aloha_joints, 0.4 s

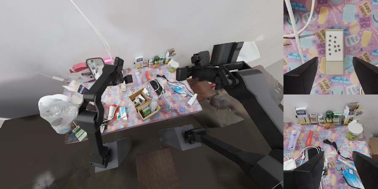R joints 0 70 75 -44 -1 -1, 353 -273 289, 78 2 -63, 3 -100 0, 41. L joints -20 130 114 -58 -6 -18, 485 121 79, 31 0 -95, -1 -100 -1, 53. Camera 87 28 631, 43 -8 -90, -20 -98 -1
[-0.349, 2.264, 1.998, -1.011, -0.104, -0.322, 0.62, 0.008, 1.215, 1.303, -0.767, -0.021, -0.013, 0.48]

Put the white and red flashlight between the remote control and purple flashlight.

[-0.353, 2.245, 2.067, -1.095, -0.105, -0.329, 0.61, 0.008, 1.215, 1.303, -0.767, -0.021, -0.013, 0.48]
